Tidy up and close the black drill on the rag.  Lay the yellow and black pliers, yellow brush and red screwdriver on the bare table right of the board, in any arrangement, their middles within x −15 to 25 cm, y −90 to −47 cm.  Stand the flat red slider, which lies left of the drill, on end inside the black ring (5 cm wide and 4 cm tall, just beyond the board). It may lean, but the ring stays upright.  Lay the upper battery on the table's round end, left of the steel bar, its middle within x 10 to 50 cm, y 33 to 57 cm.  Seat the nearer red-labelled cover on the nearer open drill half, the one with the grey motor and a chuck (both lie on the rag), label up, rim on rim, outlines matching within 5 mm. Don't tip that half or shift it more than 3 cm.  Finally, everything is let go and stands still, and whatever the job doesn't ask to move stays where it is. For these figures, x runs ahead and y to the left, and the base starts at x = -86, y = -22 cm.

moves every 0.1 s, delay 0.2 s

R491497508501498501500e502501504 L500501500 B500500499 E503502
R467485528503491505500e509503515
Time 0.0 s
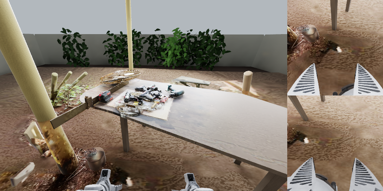C527 R559720344500588547600500500119e549611232 L446717350500586551600499501119e435612231 E500527

R438470550505483509500e518505531
R421456560505476511500e527504546
R417448555504472511500e534501557
R429447541502470508500e540495563
R450453524499470504500e543488564
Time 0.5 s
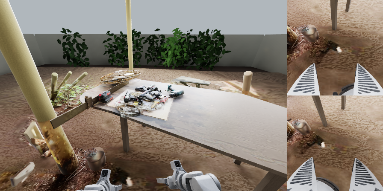C527 R526706363470583547593516532119e558611245 L446717350500586551600499501119e435612231 E500527

R477462510496474501500e543481562
R501470501493479499500e541476556
R517476497492484497500e536474546
R524481499494490496500e529477535
R520487502497495497500e518484520
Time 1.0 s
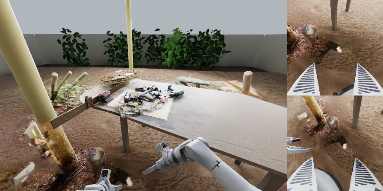C527 R510690362450584520570526566119e575605269 L446717350500586551600499501119e435612231 E500527

R511494503e508493509
R503498501
hold
hold
hold
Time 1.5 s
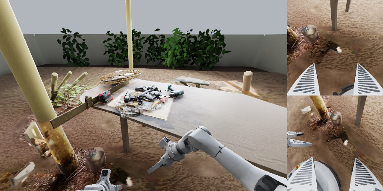C527 R515686363451586515568526569119e581600277 L446717350500586551600499501119e435612231 E500527

hold
R497498500e500499503
R489492501499498502500e499496508
R479483505500495503500e499491516
R470473507500492504500e499486524
R465464510501491505500e499480531
R465458512501490505500e500474536
R468454513500489504500e501467539
